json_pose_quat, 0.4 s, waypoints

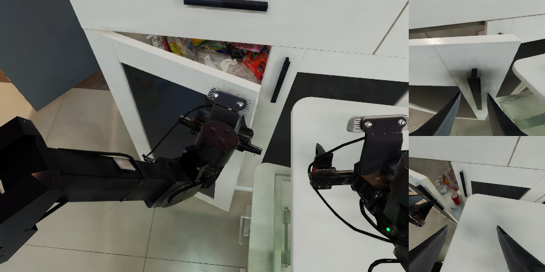R 338 -251 392, 84 14 -52, 16 -99 0, 86. L 432 -52 321, 90 -24 -37, -29 -95 -9, 46. Camera 76 -38 863, 48 6 -87, 11 -99 0
{"right": {"position": [0.338, -0.251, 0.392], "rotation": [0.040, -0.868, -0.071, -0.489], "gripper": 0.086}, "left": {"position": [0.432, -0.052, 0.321], "rotation": [0.046, 0.814, -0.144, 0.561], "gripper": 0.046}}

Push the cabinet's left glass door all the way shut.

{"right": {"position": [0.338, -0.250, 0.392], "rotation": [0.041, -0.868, -0.072, -0.489], "gripper": 0.088}, "left": {"position": [0.483, -0.077, 0.333], "rotation": [0.035, 0.815, -0.071, 0.575], "gripper": 0.052}}
